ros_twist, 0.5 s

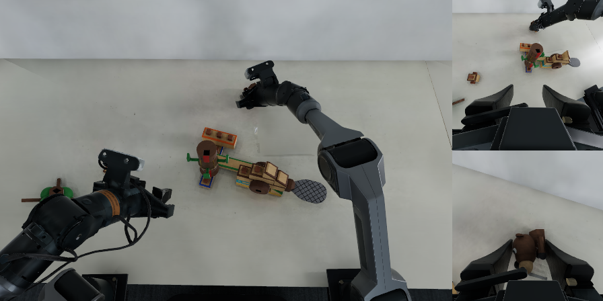R 565 -68 31, 53 38 -76, 47 -88 -11, 55. L 195 151 232, 47 -35 -81, -34 -92 20, 54. Camera 2 2 849, 42 1 -91, 1 -100 0

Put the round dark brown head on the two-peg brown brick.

right_twist: {linear: {x: 0.064, y: -0.101, z: 0.231}, angular: {x: -0.04, y: -0.33, z: -0.12}}
right_gripper: {position: 0.014}
left_twist: {linear: {x: 0.000, y: 0.000, z: 0.000}, angular: {x: 0.00, y: 0.00, z: 0.00}}
left_gripper: {position: 0.055}
